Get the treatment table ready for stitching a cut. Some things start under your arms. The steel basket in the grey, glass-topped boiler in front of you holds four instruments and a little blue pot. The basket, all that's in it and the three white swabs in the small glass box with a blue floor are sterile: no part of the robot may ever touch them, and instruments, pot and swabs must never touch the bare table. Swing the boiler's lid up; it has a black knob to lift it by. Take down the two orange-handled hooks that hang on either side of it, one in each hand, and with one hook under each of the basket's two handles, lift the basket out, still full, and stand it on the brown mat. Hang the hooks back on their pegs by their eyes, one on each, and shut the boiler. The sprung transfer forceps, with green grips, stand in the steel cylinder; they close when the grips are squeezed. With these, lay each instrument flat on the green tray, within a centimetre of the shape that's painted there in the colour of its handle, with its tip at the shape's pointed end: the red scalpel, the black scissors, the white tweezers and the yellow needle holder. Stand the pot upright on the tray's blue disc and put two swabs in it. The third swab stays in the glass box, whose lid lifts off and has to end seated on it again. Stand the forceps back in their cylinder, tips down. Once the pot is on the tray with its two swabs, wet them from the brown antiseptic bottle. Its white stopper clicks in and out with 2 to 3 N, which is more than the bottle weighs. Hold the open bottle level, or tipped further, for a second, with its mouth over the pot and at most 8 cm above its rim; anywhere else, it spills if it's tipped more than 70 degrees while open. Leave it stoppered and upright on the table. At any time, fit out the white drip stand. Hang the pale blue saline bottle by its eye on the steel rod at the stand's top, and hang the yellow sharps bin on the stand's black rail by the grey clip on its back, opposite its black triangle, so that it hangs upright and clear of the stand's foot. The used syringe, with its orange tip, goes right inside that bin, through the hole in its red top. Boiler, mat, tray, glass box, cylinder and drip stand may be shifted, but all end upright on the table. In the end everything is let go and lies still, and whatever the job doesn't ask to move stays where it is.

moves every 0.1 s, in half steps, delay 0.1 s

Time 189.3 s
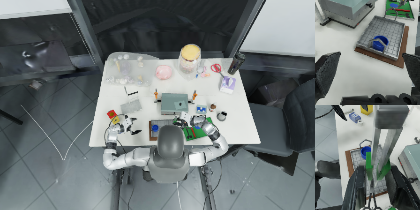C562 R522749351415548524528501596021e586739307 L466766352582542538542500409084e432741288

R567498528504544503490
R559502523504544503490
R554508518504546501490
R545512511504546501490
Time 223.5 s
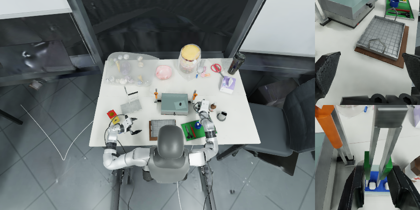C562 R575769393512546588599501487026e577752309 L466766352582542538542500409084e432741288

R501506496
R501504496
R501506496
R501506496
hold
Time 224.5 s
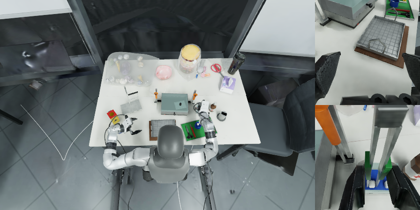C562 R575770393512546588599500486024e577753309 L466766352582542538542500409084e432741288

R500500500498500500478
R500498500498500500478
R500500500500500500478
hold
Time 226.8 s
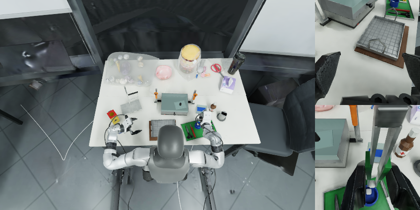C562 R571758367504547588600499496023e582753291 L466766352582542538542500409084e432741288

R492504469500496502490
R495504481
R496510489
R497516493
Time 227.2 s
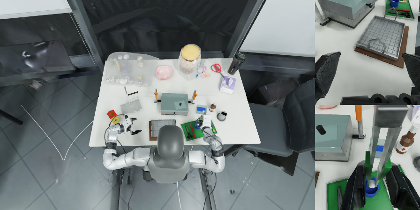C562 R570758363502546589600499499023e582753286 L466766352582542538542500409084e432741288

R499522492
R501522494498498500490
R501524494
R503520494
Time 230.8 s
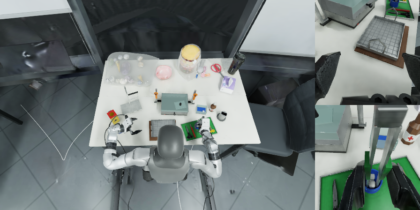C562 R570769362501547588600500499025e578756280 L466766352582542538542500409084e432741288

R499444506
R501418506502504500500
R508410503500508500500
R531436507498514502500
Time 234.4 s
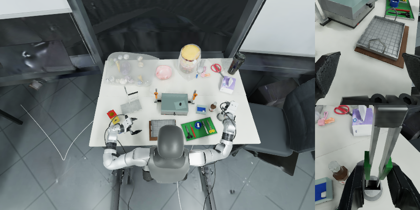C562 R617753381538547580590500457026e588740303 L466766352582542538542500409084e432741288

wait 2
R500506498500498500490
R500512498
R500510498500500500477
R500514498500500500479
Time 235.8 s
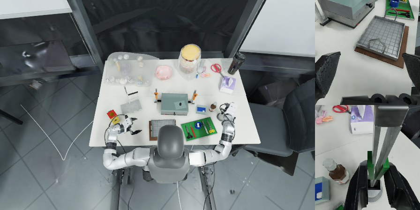C562 R618757380538546580590500457018e587742302 L466766352582542538542500409084e432741288

R496526499
R498530498
R496524497
R498522498
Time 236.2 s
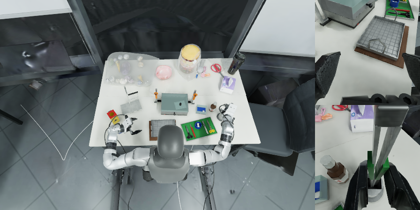C562 R618760381538546580590500457018e587744301 L466766352582542538542500409084e432741288

R496524499
R496528497
R496528497
R496528497
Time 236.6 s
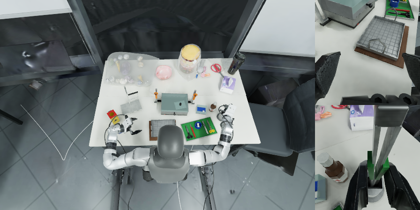C562 R618763381538546580590500457018e586745301 L466766352582542538542500409084e432741288

R496522499
R496524497
R496524497
R496528497
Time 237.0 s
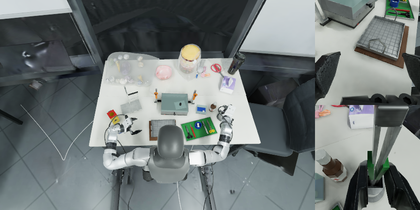C562 R618765381539546580590500456018e586746301 L466766352582542538542500409084e432741288

R496528497
R496528497
R496522497
R496516497
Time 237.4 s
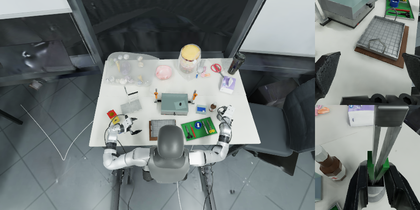C562 R618768381539546580590500456018e585747301 L466766352582542538542500409084e432741288

R496514497
R496512497
R496512497
R496510497
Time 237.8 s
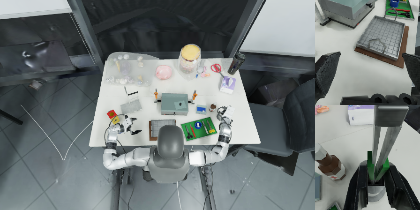C562 R618769381538546580590500457018e585747301 L466766352582542538542500409084e432741288

R498506500
hold
hold
hold
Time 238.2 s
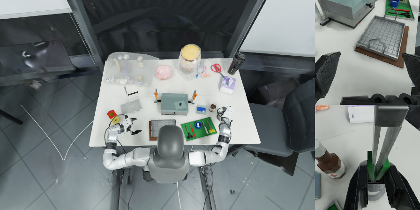C562 R617770380538547580590500457018e585747301 L466766352582542538542500409084e432741288

hold
R498498500502500500527
R498498500502500500527
R500500500500500500520
hold
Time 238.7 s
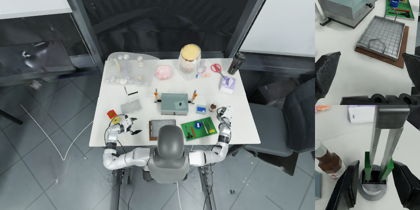C562 R617770380538546580590500457042e585747300 L466766352582542538542500409084e432741288

hold
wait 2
R488498474
R474498446
R461494432
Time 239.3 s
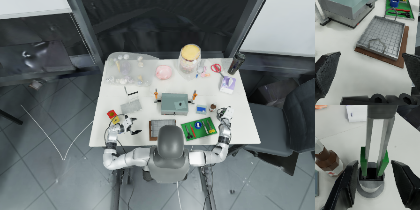C562 R617771377539547579590499456044e585748298 L466766352582542538542500409084e432741288

R443476447504488503500
R435464458502478502500
R446470472500480502500
R442480498498482502492
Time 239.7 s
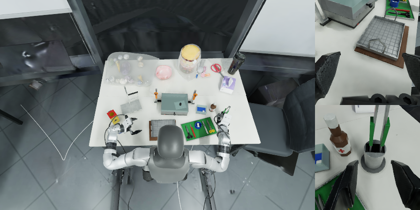C562 R609769367534548581593499462044e585749286 L466766352582542538542500409084e432741288

R431488516497482504492
R420494525493480503495
R437502515494486501500
R437504515494486501500
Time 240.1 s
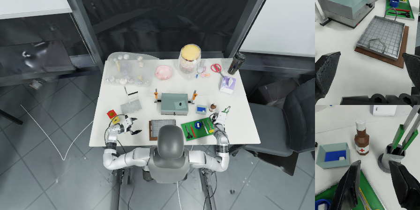C562 R598765370525549584596499472037e585749288 L466766352582542538542500409084e432741288

R431504518494484501500
R416502524492480503500
R437508515492484503500
R435510513492484503500
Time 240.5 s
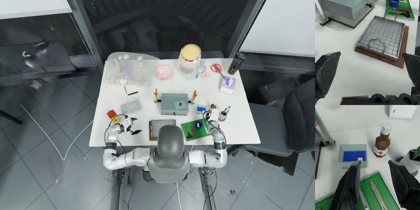C562 R586763374517550585598498481037e585749293 L466766352582542538542500409084e432741288

R429508516492484503500
R414502524492480503500
R437506515492484503500
R435510513492484503500
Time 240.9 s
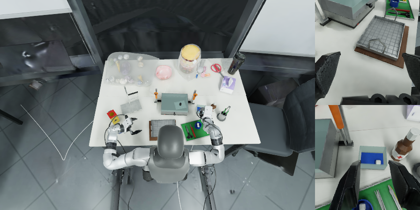C562 R575762378509552585600498490037e583750300 L466766352582542538542500409084e432741288

R431510516492484501500
R416506522492480503500
R439510513490484501500
R437510513490484501500
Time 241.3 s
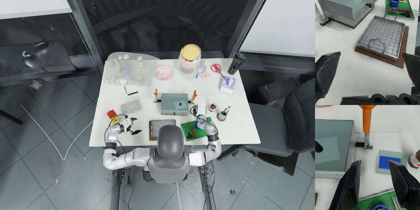C562 R563761382501554584600498500037e580750307 L466766352582542538542500409084e432741288

R431508516492482501500
R418504520492480503500
R439508515492486501500e470502538
R446508512492488501500
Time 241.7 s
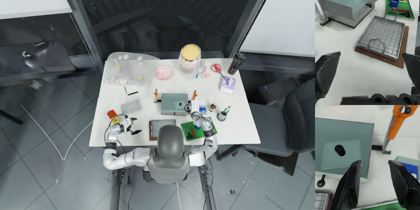C562 R552761386493556582600499510037e576749314 L466766352582542538542500409084e432741288

R454508509494488499500
R458504512494488499500
R464504509496490499500
R469504508496492499500
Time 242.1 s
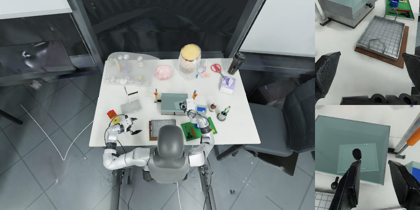C562 R545761388487558580599499516037e572749319 L466766352582542538542500409084e432741288

R471504506496494499500
R475502506498494500500
R477502505498494500500
R477500505498494500500
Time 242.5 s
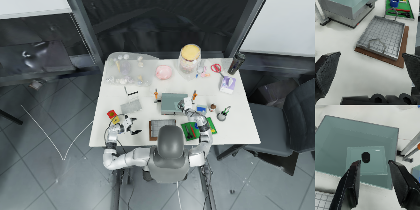C562 R541761389485560579598499519037e570748322 L466766352582542538542500409084e432741288

R475498504498494502500
R479502503
R486502500
R488500500
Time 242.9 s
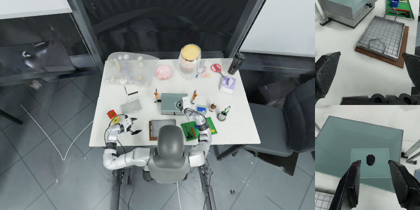C562 R539761390484560578598500520037e569748323 L466766352582542538542500409084e432741288

R490498501
R490500501
R490500499
R494500499
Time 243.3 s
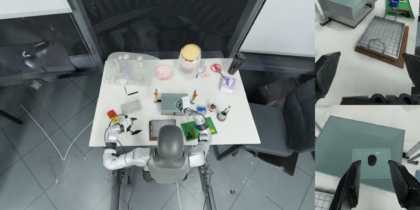C562 R538761390483560578598500521037e569748323 L466766352582542538542500409084e432741288

R496500499
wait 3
R497512508
R496524516
R500524516
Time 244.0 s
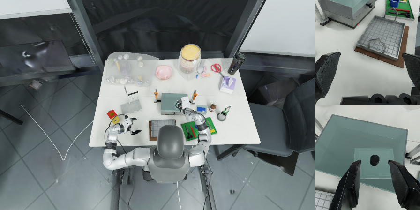C562 R537762390482561577598500522037e568748323 L466766352582542538542500409084e432741288

R502522514
R500520512
R501522510
R501520510
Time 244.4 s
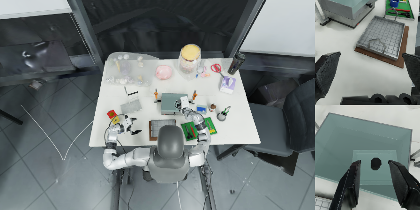C562 R536766392482560578598500522037e568748323 L466766352582542538542500409084e432741288

R503516508
R503516508
R503516508
R501514506
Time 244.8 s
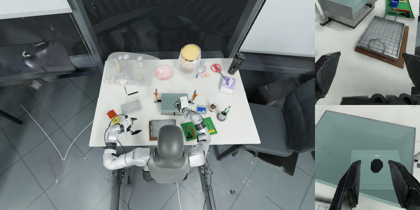C562 R536768394482561578598500522037e567748323 L466766352582542538542500409084e432741288

R501508504
R502504502
R504502501500500500471
R504502501500500500471
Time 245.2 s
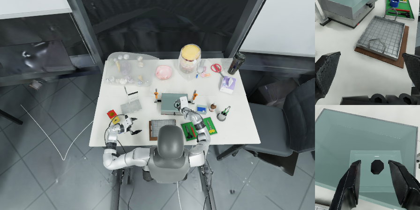C562 R536769395482561578598500522030e567749323 L466766352582542538542500409084e432741288

R502500500502500500484
R504500501502502500494
R504502501500502498493
R502502498500500498493
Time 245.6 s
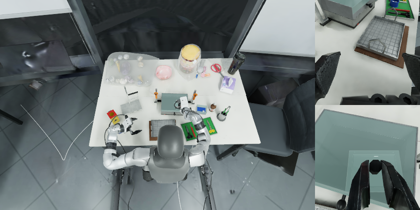C562 R536769395482560578598501522015e567749323 L466766352582542538542500409084e432741288

hold
hold
hold
hold
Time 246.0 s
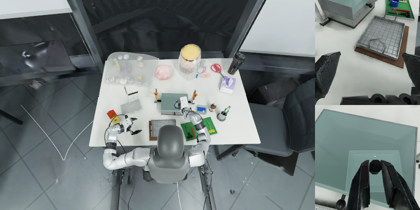C562 R536769395482560578598500522015e567748323 L466766352582542538542500409084e432741288

R505458497500504500490
R507416495500508500490
R522424475499510504490
R537458455501510506490
R551486445501512504490
